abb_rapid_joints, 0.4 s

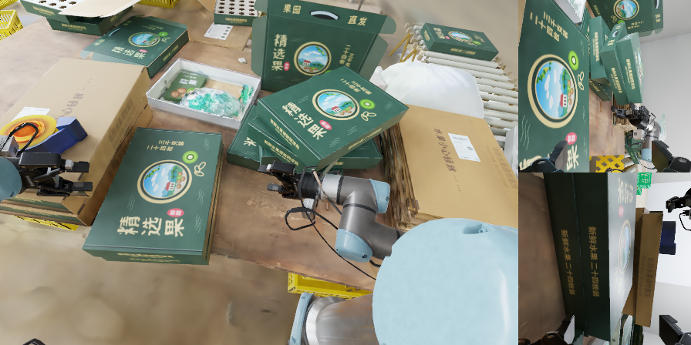R joints 61 -92 150 -157 -21 3, 454 -118 193, 50 79 -35, 9 35 93, 88. L joints 104 -88 117 -100 -158 -152, 436 296 286, 10 -93 -35, -10 -36 93, 87. Camera 77 3 767, 56 -16 -81, -16 -98 8
T_ROB_R: MoveAbsJ [61.2,-92.1,149.7,-156.7,-20.7,3.5], vmax, fine, tool0;
T_ROB_R: g_MoveTo 87.6;
T_ROB_L: MoveAbsJ [103.9,-87.8,116.6,-99.6,-157.9,-151.6], vmax, fine, tool0;
T_ROB_L: g_MoveTo 87.0;

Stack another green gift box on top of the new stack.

T_ROB_R: MoveAbsJ [56.5,-98.9,150.2,-143.8,-20.5,-3.6], vmax, fine, tool0;
T_ROB_R: g_MoveTo 87.3;
T_ROB_L: MoveAbsJ [100.1,-86.4,115.4,-105.2,-159.4,-157.3], vmax, fine, tool0;
T_ROB_L: g_MoveTo 87.6;
